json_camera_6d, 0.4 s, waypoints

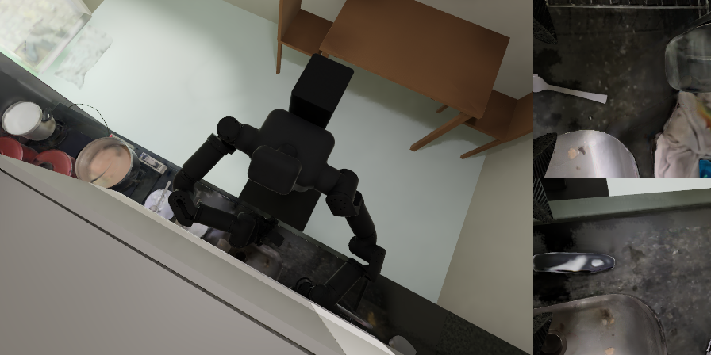R 15 295 1261, 23 41 88, -62 76 -20, 95. L 91 604 1196, -25 53 81, -77 -61 16, 95. Camera 1357, 0 -25 -97
{"right": {"position": [0.015, 0.295, 1.261], "rotation": [0.752, 0.497, -0.433, -0.617, 0.763, -0.196], "gripper": 0.095}, "left": {"position": [0.091, 0.604, 1.196], "rotation": [-0.580, 0.588, -0.564, -0.775, -0.612, 0.158], "gripper": 0.095}}

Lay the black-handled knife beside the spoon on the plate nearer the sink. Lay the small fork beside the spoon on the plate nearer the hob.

{"right": {"position": [0.029, 0.297, 1.263], "rotation": [0.753, 0.497, -0.431, -0.616, 0.763, -0.196], "gripper": 0.094}, "left": {"position": [0.091, 0.604, 1.195], "rotation": [-0.575, 0.584, -0.574, -0.774, -0.615, 0.149], "gripper": 0.095}}
